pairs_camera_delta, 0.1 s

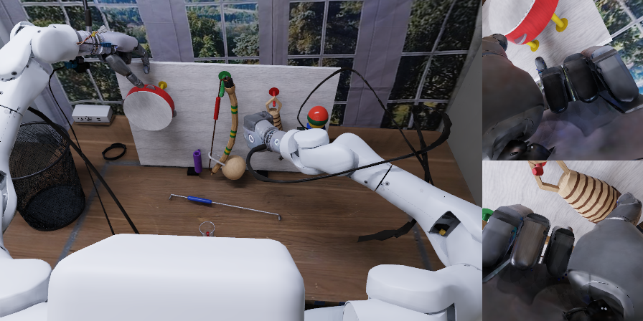R 81 -85 1044, 38 -36 85, 91 32 -27, 80, tips -57 -123 227, -53 -218 227, -17 -149 123, 4 -150 118, 19 -160 112. L -263 -219 983, 17 62 76, 5 -78 62, 45, tips -72 133 225, -72 188 225, -34 144 125, -13 145 122, 3 153 114. Camera 954, 0 -71 -71

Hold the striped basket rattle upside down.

R: position x=-1 y=-3 z=+2 rotation rx=+3.9 ry=+0.7 rz=-4.9 grip=+2 thumb thumb_x=+0 thumb_y=+0 thumb_z=+0 index index_x=+0 index_y=+0 index_z=+0 | L: position x=+0 y=+0 z=+0 rotation rx=+0.0 ry=+0.0 rz=-0.1 grip=+3 thumb thumb_x=+0 thumb_y=+0 thumb_z=+0 index index_x=+0 index_y=-1 index_z=+0
